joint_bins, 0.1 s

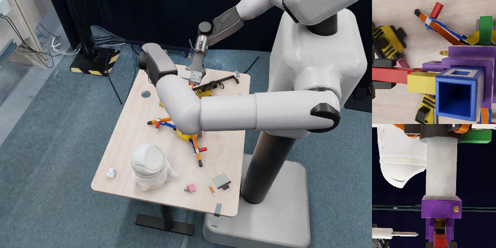R joints 34 63 -69 -75 -126 30 -65, 354 -170 234, 4 96 -27, -100 4 -1, 14. L joints -82 7 102 -62 11 -34 -49, 451 -110 240, -2 -39 -92, 1 92 -39, 12. Camera 214 696 1121, 11 -59 -80, -98 -19 0

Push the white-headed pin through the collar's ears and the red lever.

128 128 128 128 128 128 128 0 128 128 128 128 128 128 128 0
